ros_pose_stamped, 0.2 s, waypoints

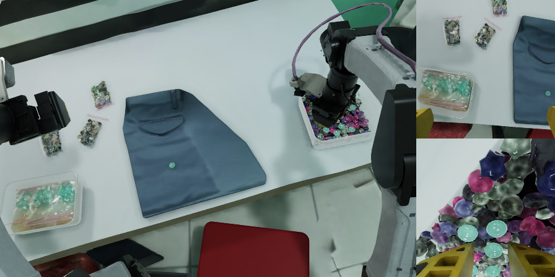R 411 -188 40, -2 -1 -100, 83 -56 -1, 28. L 239 372 304, 43 19 -88, 38 -92 -1, 94. Camera 3 -3 725, 45 14 -88, 6 -99 -12
right_pose: {position: {x: 0.4106, y: -0.1882, z: 0.0402}, orientation: {x: 0.884, y: 0.468, z: -0.009, w: 0.000}}
right_gripper: {position: 0.0277}
left_pose: {position: {x: 0.2387, y: 0.3722, z: 0.3041}, orientation: {x: -0.952, y: -0.188, z: -0.236, w: 0.051}}
left_gripper: {position: 0.0944}

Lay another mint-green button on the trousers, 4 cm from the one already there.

right_pose: {position: {x: 0.4101, y: -0.1884, z: 0.0382}, orientation: {x: 0.884, y: 0.468, z: -0.009, w: 0.000}}
right_gripper: {position: 0.0071}
left_pose: {position: {x: 0.2386, y: 0.3722, z: 0.3042}, orientation: {x: -0.952, y: -0.188, z: -0.236, w: 0.051}}
